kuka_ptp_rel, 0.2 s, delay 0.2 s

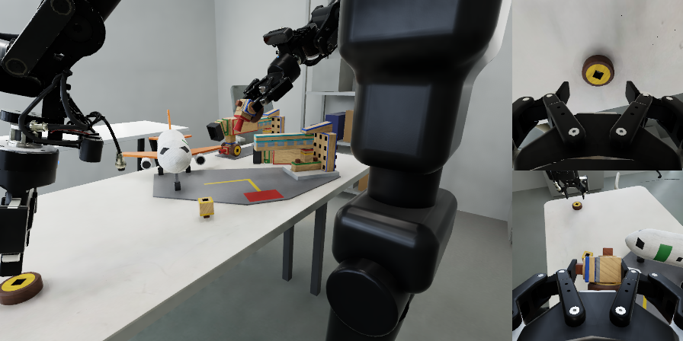R joints 109 -20 -38 100 -73 -10 7, 340 55 240, 19 77 -61, 97 -26 -2, 59. L joints -81 29 85 -47 127 23 -21, 355 540 59, 8 24 -97, -95 32 0, 77. Camera -131 587 296, 62 -73 -29, -77 -64 0

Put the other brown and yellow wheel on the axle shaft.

R: PTP_REL {A1 2.94, A2 0.91, A3 -1.93, A4 1.47, A5 -5.98, A6 -0.14, A7 -3.14}
R: GRIP(18.9)
L: GRIP(78.3)
